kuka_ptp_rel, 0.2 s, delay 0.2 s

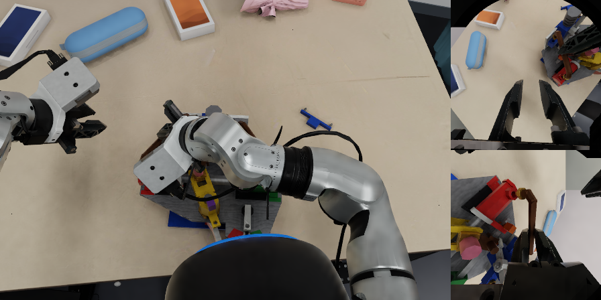R joints -84 -24 60 2 -19 30 60, 350 86 164, 50 49 -72, 50 52 70, 10. L joints -131 72 -130 18 -81 23 -49, 365 186 210, 44 -42 -80, -81 -57 -14, 27. Camera 37 23 696, 46 -5 -89, -11 -99 0

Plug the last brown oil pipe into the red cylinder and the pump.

R: PTP_REL {A1 0.71, A2 0.12, A3 0.42, A4 0.22, A5 -0.23, A6 -0.25, A7 -0.73}
R: GRIP(0.0)
L: GRIP(27.7)
